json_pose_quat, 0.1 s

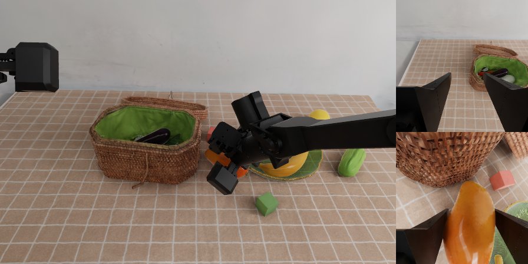R 431 -54 45, 51 35 -79, 79 -54 27, 62. L 358 307 312, 78 2 -63, 1 -100 -1, 50. Camera -4 34 511, 76 -3 -65, -2 -100 3
{"right": {"position": [0.431, -0.054, 0.045], "rotation": [0.022, -0.816, -0.477, -0.325], "gripper": 0.062}, "left": {"position": [0.358, 0.307, 0.312], "rotation": [0.008, -0.902, -0.004, -0.432], "gripper": 0.050}}

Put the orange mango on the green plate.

{"right": {"position": [0.425, -0.064, 0.081], "rotation": [0.025, -0.825, -0.472, -0.308], "gripper": 0.057}, "left": {"position": [0.358, 0.308, 0.312], "rotation": [0.008, -0.902, -0.005, -0.432], "gripper": 0.051}}
